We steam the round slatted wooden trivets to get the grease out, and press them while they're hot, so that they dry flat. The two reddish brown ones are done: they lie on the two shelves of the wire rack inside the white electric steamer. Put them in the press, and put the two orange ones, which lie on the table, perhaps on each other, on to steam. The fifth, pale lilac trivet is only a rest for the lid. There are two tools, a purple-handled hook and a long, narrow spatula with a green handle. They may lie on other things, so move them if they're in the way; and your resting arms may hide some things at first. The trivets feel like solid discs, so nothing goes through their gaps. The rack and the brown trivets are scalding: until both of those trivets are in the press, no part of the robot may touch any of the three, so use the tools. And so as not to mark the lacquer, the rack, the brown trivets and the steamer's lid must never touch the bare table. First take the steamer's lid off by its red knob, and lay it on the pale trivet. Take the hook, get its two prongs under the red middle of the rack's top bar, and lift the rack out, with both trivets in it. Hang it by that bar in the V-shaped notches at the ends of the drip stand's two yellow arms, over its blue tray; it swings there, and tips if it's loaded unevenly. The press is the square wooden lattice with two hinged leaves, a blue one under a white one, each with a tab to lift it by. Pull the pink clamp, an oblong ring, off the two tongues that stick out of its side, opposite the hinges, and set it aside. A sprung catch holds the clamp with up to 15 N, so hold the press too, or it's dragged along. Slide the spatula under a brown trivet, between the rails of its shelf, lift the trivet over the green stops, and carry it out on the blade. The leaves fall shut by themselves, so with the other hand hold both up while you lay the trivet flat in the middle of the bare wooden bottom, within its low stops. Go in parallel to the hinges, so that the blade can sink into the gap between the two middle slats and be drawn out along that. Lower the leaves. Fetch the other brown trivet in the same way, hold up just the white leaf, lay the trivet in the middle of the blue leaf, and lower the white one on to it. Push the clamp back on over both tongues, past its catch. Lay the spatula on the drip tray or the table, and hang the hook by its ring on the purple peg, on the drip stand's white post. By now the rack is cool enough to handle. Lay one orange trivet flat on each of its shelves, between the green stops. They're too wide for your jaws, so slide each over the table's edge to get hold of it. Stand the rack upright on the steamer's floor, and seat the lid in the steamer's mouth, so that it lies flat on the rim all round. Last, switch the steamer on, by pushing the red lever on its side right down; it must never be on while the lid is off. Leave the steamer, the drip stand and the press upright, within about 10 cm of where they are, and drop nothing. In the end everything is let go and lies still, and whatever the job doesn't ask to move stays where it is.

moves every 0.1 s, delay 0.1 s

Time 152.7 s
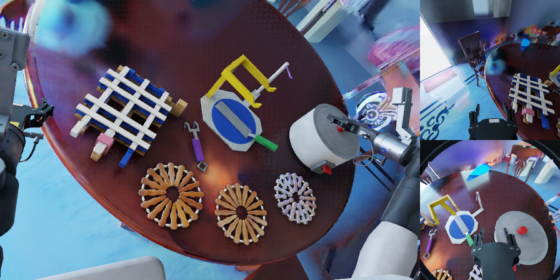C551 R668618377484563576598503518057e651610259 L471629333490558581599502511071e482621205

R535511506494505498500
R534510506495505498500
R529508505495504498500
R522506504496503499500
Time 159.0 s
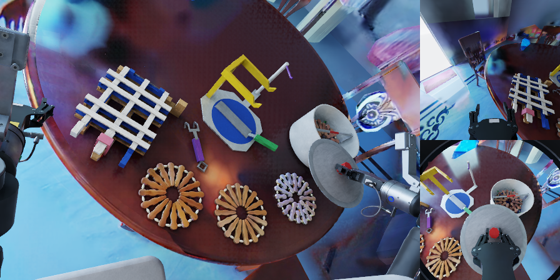C551 R670628340497574567600500504028e645613230 L471629333490558581599502511071e482621205

R490503477e491496472
R494514481
R492523481
R493519484
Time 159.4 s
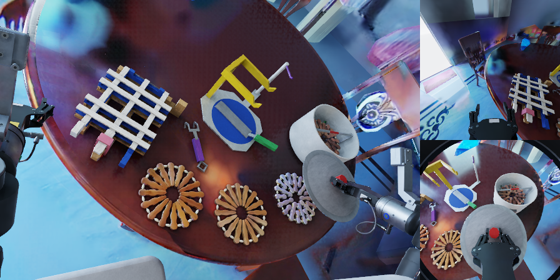C551 R666631331497574567600500505028e639613220 L471629333490558581599502511071e482621205

R497522492
R499530498
R498538498
R498525499
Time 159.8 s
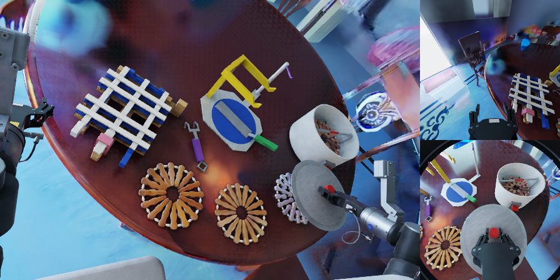C551 R665642328497574567600499505028e631615216 L471629333490558581599502511071e482621205

R500524501
R502526504
R501527503
R503520506
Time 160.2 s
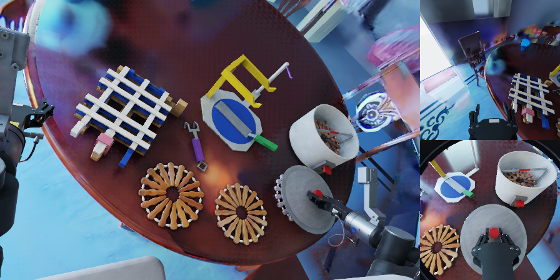C551 R665653328497575567600500505028e627616216 L471629333490558581599502511071e482621205

R505515507
R505510507e507499503
R505507506e508498502
R503505503
